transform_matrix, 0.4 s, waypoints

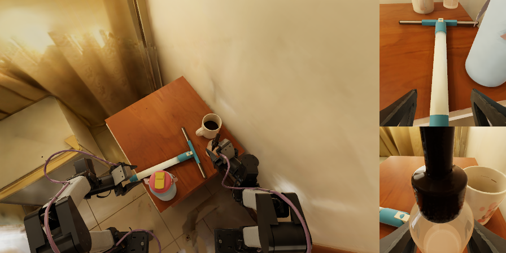R 340 -132 98, 76 58 -28, 61 -80 0, 48. L 243 174 69, 32 -82 -47, -92 -38 4, 59. Camera 78 -18 927, 39 -2 -92, -3 -100 2
right matrix: 0.223 0.607 0.763 0.340 0.172 -0.795 0.582 -0.132 0.960 0.002 -0.281 0.098; gripper: 0.048
left matrix: 0.210 -0.923 0.323 0.243 -0.417 -0.383 -0.824 0.174 0.884 0.038 -0.465 0.069; gripper: 0.059

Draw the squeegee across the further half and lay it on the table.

right matrix: 0.232 0.620 0.750 0.337 0.168 -0.785 0.597 -0.130 0.958 -0.012 -0.286 0.093; gripper: 0.005
left matrix: 0.164 -0.925 0.343 0.249 -0.412 -0.380 -0.828 0.175 0.896 -0.005 -0.443 0.077; gripper: 0.058
